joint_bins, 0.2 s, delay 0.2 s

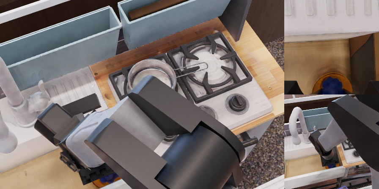R joints 24 112 50 -16 16 27, 279 96 -72, 28 -17 -95, -11 -98 14, 39. Camera 35 139 725, 42 -21 -88, -45 -89 0

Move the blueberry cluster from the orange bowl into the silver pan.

127 109 136 100 128 127 112
